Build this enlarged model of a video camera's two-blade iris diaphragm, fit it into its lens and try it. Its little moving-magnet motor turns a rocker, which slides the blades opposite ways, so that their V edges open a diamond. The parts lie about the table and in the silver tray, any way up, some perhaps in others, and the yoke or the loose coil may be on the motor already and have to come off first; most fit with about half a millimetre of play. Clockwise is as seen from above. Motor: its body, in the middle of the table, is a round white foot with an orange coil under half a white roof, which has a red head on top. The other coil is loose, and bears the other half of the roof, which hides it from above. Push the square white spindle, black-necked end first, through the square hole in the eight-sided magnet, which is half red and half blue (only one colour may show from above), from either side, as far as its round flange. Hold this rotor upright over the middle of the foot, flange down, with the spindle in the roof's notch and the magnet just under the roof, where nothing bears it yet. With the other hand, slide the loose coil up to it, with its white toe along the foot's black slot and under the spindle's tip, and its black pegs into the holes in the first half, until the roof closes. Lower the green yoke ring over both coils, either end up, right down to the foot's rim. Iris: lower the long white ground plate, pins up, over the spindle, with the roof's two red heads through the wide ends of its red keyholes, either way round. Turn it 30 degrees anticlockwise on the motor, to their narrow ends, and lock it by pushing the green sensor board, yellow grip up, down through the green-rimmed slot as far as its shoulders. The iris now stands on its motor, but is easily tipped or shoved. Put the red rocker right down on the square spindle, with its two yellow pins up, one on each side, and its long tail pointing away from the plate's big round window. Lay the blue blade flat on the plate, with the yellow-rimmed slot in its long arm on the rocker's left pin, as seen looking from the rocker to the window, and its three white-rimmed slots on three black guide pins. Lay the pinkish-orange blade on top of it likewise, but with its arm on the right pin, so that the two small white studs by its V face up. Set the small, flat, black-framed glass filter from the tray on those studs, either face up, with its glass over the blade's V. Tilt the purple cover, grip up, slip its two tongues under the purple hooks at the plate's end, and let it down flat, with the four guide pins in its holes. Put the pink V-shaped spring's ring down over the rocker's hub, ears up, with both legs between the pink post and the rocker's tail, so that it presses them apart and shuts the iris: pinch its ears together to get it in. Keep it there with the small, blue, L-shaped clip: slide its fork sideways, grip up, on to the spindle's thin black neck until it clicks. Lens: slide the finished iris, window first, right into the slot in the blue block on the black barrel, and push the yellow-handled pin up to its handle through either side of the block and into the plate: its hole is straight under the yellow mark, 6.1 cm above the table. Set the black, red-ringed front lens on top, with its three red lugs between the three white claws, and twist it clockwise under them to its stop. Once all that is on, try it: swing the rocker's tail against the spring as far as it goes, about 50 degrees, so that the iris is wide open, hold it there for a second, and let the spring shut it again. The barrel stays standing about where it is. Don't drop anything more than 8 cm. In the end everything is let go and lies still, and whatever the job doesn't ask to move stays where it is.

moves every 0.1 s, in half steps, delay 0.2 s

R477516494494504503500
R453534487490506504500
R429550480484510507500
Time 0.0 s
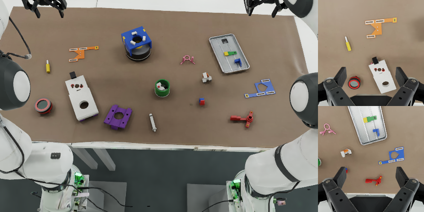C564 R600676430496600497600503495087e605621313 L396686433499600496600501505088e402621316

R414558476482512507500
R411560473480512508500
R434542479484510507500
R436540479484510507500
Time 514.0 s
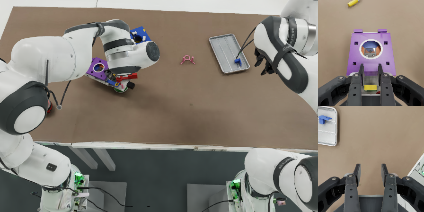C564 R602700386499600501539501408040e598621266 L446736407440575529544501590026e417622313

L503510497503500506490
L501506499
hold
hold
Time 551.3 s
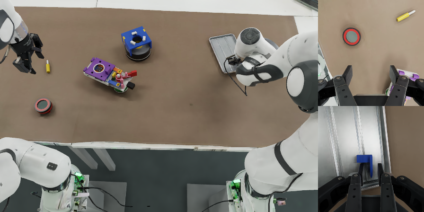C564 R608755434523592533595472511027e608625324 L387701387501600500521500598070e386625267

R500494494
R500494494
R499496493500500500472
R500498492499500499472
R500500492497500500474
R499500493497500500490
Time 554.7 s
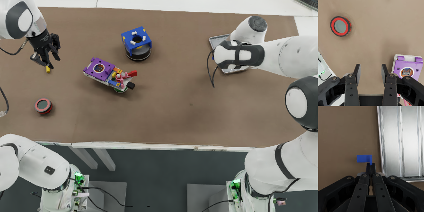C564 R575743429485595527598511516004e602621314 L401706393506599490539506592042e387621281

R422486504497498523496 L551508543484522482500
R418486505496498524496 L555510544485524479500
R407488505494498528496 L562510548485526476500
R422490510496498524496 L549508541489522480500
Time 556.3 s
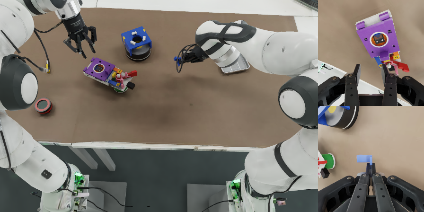C564 R528737421439578514579559517004e598623319 L432713411526590465575504566042e406622319

R417510521491500525496 L552518550493520476500
R412508520490498527496 L556518551493522473500
R401508517489498531496 L563518555493524470500
R422510521490498524496 L549516550494518475500
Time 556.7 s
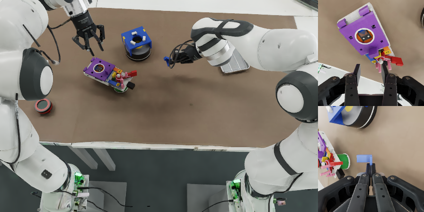C564 R515736419429570510571569516004e598625324 L440715415530586459582500558042e412626328

R419512521490498524496 L551520551494518472500
R412512520489498525496 L555522552493520467500
R401510520487498530496 L563522555493522465500
R422514521490500524496 L548520548496518470500
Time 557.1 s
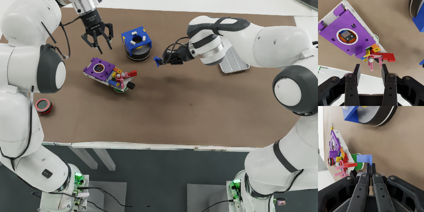C564 R504735418421561506561578514004e598628329 L448717419533582453586494550042e417631336

R425516521490500524496 L556526551496520467500
R426514522489500523496 L565526551494522463500
R431514521490498521496 L564524550494520463500
R438514522490500518496 L561528547494520463500
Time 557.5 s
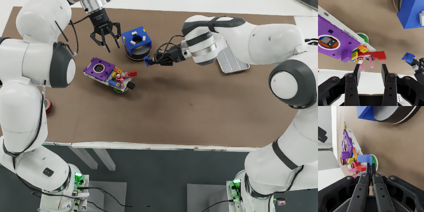C564 R492734417414551502551585512004e597632336 L456720423537577448589486542042e419638345

R446516522493500516496 L552530541496518465500
R455518523493500513496 L547526535497516466500
R462518521494502511496 L540522531499512470500
R472518523494502508496 L527512527499508473500
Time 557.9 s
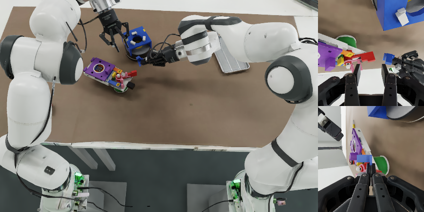C564 R484733416410543498543590510004e597635340 L465724426541571443591476535042e421645352

R480520523494502506496 L521510521499506476500
R486520523496502504496 L518508516499506476500
R490520524 L517510511499506476500
R491520523 L518512510499506476500
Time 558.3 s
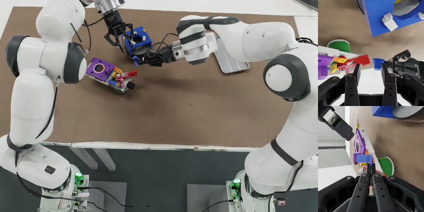C564 R481732416408540497540591510004e597637343 L469726428542568440591471531042e422650356

R493522521 L518514510499506476500
R493522518 L517514511497504477500
R496520516 L513510513497502477500
R497514511 L508506514497502480500
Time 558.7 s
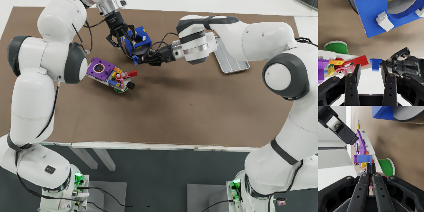C564 R480733417408539497538592509004e597638344 L471727427543567439590468528042e422651357

R500506506 L506504517499500482500
L504502518499500482500
R504496499 L506502517500500483500
R504496496 L504502516500500483500
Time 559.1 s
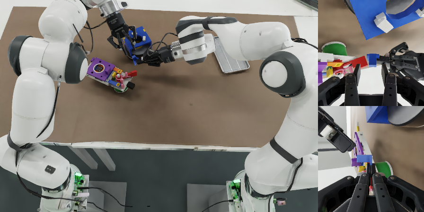C564 R479736419407538497537592507004e596641347 L472728426543566438590467528042e422651357

R506496494 L503504514499500487500
R506496494 L500504511497500492500
R506496494 L501502507
R506496494
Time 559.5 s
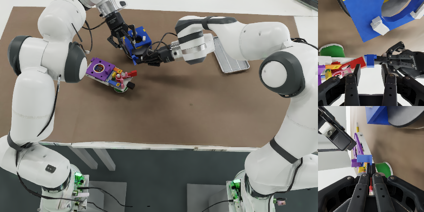C564 R479735420408538498538592507004e596641347 L472728428548563438588461528042e421653359

R506498494 L504498499
R507500493 L503496497
R506504492 L501496496
R506504492 L499498496
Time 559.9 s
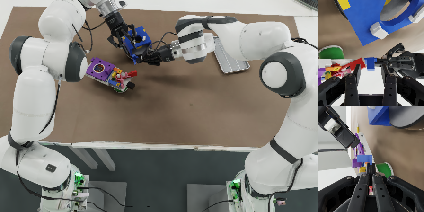C564 R479735420408538498538592508004e596640346 L473729429549561438587460528042e421655360

R506504494 L499500496
R503502497 L499500496
L499500496
L499500496
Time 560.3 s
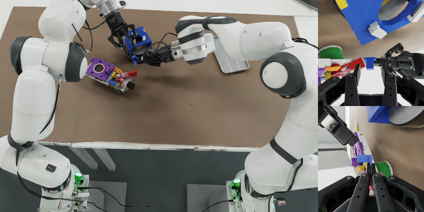C564 R479735419408539498539592508004e596640346 L473728429549561438587459528042e421655360

L499500496
L503504486500498503500
L507510479499494501500
L507508479
L509510480500492503500
L510510482501492501500
L510510484501492501500
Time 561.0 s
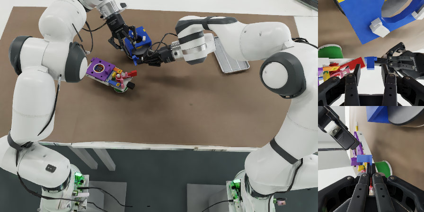C564 R480735419408539498539592508004e596640346 L473729427549561437587460529042e421653359

L510510484501492501500
L511512486501492501500
L509508492503492500500
L509508492503494500500
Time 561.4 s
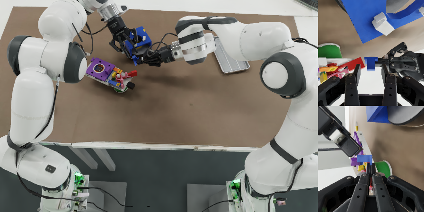C564 R480735419408539498539592508004e596640346 L475731424549560437587461530042e422651357

L510508493503494500500
L507506496
L507506499
L504504501
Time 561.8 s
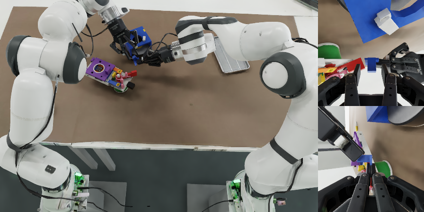C564 R480735419408539498539592508004e596640346 L475732423549561438587461531042e422650356

L504502504
L504502504
L504502504
hold
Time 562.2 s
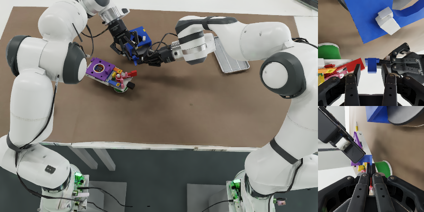C564 R480735419408539498539592508004e596640346 L476732422549561438587461531042e422649356

hold
hold
L500500500500500500460
L500500500500500500460
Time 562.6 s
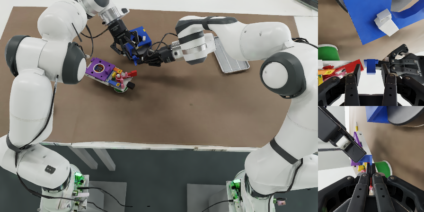C564 R480735419408539498539592508004e596640346 L476732423551561439586461532042e422649355

L500500500500500500460
L500500500500500500474
L500500500500500500485
L500500500500500500485
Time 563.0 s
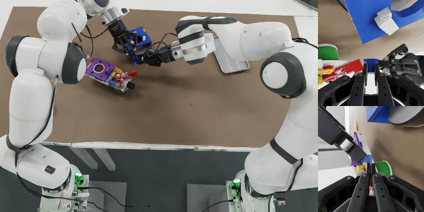C564 R480735419408539498539592508004e596640346 L476732422551561440586461533016e422648355

L500500500500500500485
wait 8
R500496500
R500494497
R500494497
R500494497
R500496497
R500496497
R500496497
R500496497
R500496497
R500496497
R500496497
R500496497
R500496497
R500496497
R500496497
R500496497500500500514
R500496497500500500511
R499496499500500500511
R503504503
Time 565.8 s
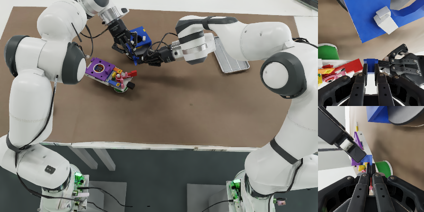C564 R480734419408539497539592508009e596640345 L476732422551561440586461533016e422648355

R503506503 L499502504
R501506504 L499502504
R501506504 L499502504
R501506504 L499502504
R501506504 L499502504
R501506504 L499502504
R501506504 L499502504
R500506503 L499502504
R501504501
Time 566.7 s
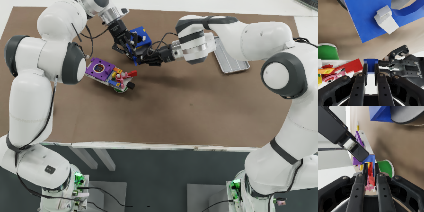C564 R480734418408539497539592508015e596639345 L476732422551561440586460533016e422648355

R501504501
R500504500
R500504500
R500504500
R500504500
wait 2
R513498501
R524492501
R523490500
R528486497 L499496499
